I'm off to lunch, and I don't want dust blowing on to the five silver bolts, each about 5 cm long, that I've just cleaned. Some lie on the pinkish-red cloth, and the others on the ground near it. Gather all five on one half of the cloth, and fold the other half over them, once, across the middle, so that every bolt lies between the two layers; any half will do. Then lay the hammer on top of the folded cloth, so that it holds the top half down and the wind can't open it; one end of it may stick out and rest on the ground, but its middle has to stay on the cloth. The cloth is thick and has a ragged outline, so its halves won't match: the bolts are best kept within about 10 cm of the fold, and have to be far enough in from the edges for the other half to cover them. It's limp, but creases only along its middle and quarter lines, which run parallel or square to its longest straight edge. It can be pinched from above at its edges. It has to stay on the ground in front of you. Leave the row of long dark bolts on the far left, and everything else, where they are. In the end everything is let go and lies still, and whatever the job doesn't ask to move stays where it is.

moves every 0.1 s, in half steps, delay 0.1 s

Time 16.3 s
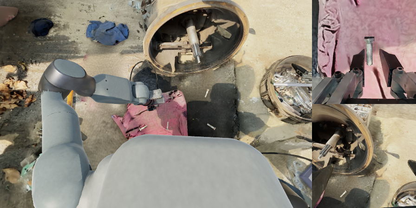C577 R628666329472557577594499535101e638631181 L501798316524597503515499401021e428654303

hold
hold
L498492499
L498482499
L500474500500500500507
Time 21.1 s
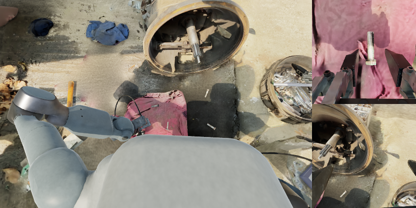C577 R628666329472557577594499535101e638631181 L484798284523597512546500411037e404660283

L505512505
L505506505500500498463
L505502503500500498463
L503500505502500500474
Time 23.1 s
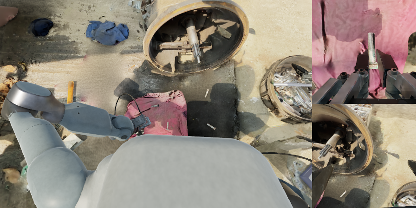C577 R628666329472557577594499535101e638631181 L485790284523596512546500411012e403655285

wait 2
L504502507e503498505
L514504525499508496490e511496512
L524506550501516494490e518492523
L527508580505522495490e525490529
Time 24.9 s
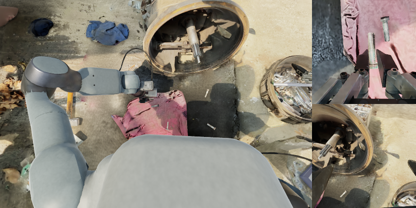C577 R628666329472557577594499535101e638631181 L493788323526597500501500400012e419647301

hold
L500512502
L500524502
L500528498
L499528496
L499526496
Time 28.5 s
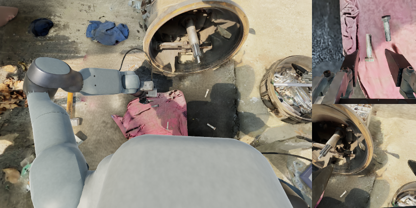C577 R628666329472557577594499535101e638631181 L492790324526597500501499400037e418648301

L419494513499470496500e445478476
L374492515497458495500e421466461
L345486520498444492500e407458446
L318478521501432494500e398450432
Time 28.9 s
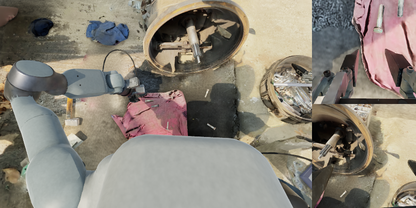C577 R628666329472557577594499535101e638631181 L470788328531595507532497405037e404641292

L300470515503424493500e396446416
L290464507506418492500e400444400
L281460494509416494500e411446392
L281458476512414497500e424448387
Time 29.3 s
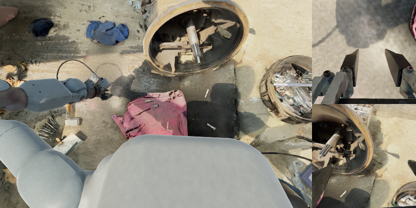C577 R628666329472557577594499535101e638631181 L427780330526592528580496440037e385631274

L289460462512418499500e438454387
L314464443510426500500e452462394
L343470443509436502500e468470407
L387478447506452501500e479478429
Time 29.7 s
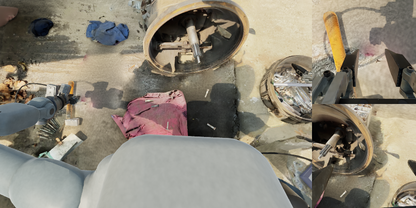C577 R628666329472557577594499535101e638631181 L388773321504589545600500491037e374623254

L436486466504472499500e490488457
L475494483500490500500e496494482
L497498497
hold
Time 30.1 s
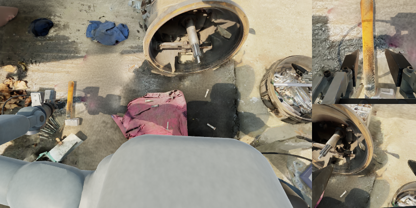C577 R628666329472557577594499535101e638631181 L380771318499588547600499502037e372621247

L499504496
L499502496
L499502496
hold
hold
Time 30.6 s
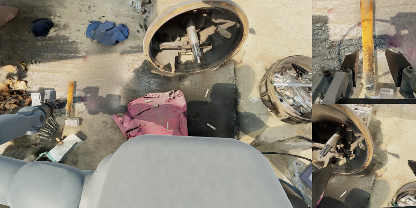C577 R628666329472557577594499535101e638631181 L380771317499588547600499502037e372621247

hold
R500502500e500500500
R498508500e500504502
R497516503499500502500e501506504
R495524503e501510506
R493532504497500503500e502514508
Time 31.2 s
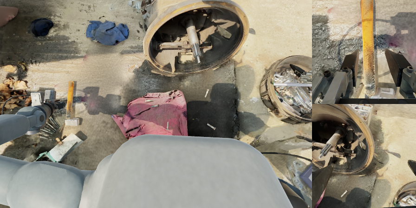C577 R627669329471557577594500535101e638631181 L380771317499588547600499502037e372621247

R487542505495500505500e502516510
R485548508495500505500e503518512
R481556507495500505500e503520514
R475560508493500506500e502522516
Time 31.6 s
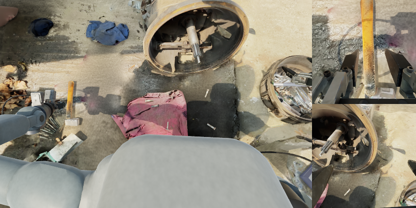C577 R624677330470558575594504535101e638635183 L380771317499588547600499502037e372621247

R469566507493498506500e503524520
R465572508493496506500e503526522
R460576505491496506500e504526524
R454578507491496506500e504526526
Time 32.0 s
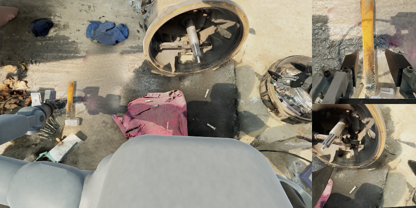C577 R617693331465561571593511536101e639640188 L380771317499588547600499502037e372621247

R448580506491494504500e505526528
R443584501490494502500e505526532
R438584500490492502500e503524532
R434586497488490503500e504524536
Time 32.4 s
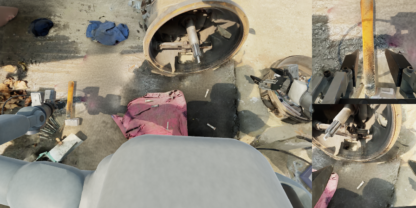C577 R605709332461565565591515539101e639645193 L380771317499588547600499502037e372621247

R433586495490490500500e505522540
R430586490490488500500e505520540
R428586484487488499500e505518540
R432584481489488496500e506516542
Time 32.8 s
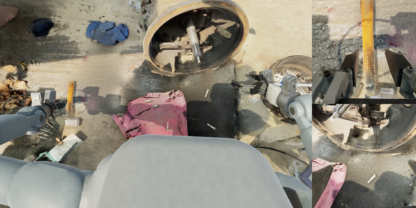C577 R593725330456569558588519544101e640649200 L380771317499588547600499502037e372621247

R433582477488486495500e506514544
R436582472488484495500e504510544
R441578469490484492500e505508546
R448576463491484490500e506504544
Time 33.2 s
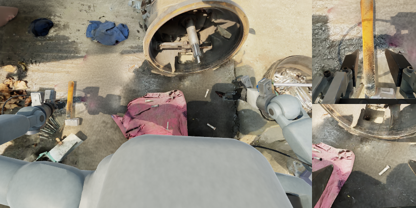C577 R580741325454575548584519551101e641652209 L380771317499588547600499502037e372621247

R453574458491482490500e504502544
R463574455491482490500e504500544
R473570455491484488500e504498544
R483568453490484486500e504494542
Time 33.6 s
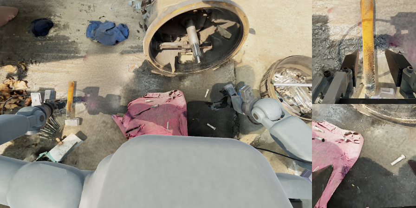C577 R570756317454580538578517560101e642652217 L380771317499588547600499502037e372621247

R488564451492484485500e504492542
R499562451492484485500e505490538
R506558449492484483500e504488536
R515552451494484483500e504486534
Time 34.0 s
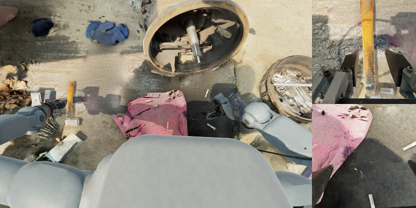C577 R568769307459587528573513567101e643651225 L380771317499588547600499502037e372621247

R520548452494484485500e503484532
R526546455496486484500e505484530
R533542457496488484500e505484528
R535536457494488485500e504484524
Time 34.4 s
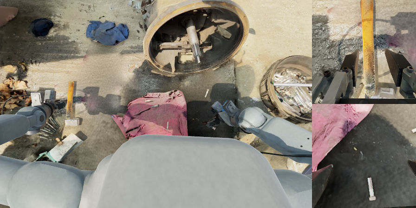C577 R572778297466592521566507574101e644649232 L380771317499588547600499502037e372621247

R538532462497488486500e503484522
R539528466497490486500e503484520
R539526466497492488500e502486518
R535520473497492488500e501488514
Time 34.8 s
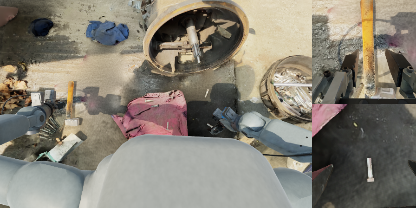C577 R579785289474595516561503580101e644645237 L380771317499588547600500502037e372621247

R535518475498492490500e501488512
R529512483498494492500e502490510
R527510485498496492500e502492508
R520508489501498494500e501494506
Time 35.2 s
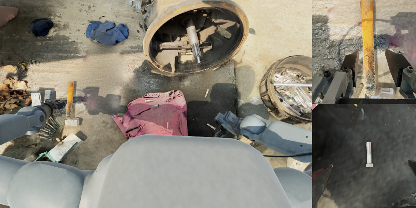C577 R584787285478597514557501582101e644644239 L380771317499588547600500502037e372621247

R513504493e501496504
R505502497e500498502
hold
hold
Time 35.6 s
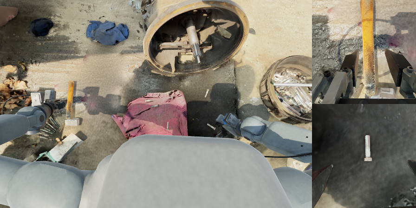C577 R586788284480597514557500582101e644643239 L380771317499588547600500502037e372621247

hold
hold
R497514503500500500474
R493530506500502500474
R489540505498502500460
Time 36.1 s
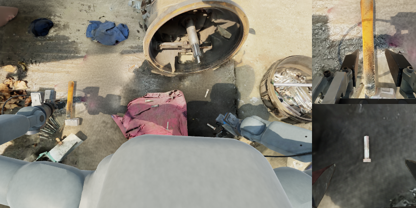C577 R586790285480597514557500582089e644644240 L380771317499588547600500502037e372621247

R490544502498504500465
R493542504500504500465
R495538503500502500479
R495534505500500500490
